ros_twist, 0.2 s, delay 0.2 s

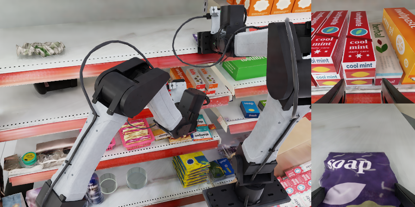R 442 -280 225, 92 -6 -38, -7 -100 0, 67. L 392 -139 36, 97 0 -25, 0 -100 -1, 39. Camera -304 86 605, 76 -19 -63, -24 -97 0

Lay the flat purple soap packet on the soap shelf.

right_twist: {linear: {x: -0.216, y: -0.019, z: 0.047}, angular: {x: -0.01, y: -0.26, z: 0.27}}
right_gripper: {position: 0.053}
left_twist: {linear: {x: -0.052, y: -0.011, z: 0.021}, angular: {x: 0.03, y: 0.01, z: -0.06}}
left_gripper: {position: 0.038}
